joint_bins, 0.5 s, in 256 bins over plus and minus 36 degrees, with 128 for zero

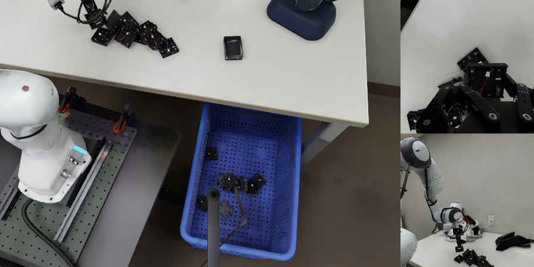R joints 11 2 -2 -148 -2 151 53, 440 73 80, 1 0 -100, 68 73 0, 63. Camera -152 -481 831, 37 12 -92, 30 -95 0

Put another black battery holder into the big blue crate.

128 129 128 128 128 129 128 65
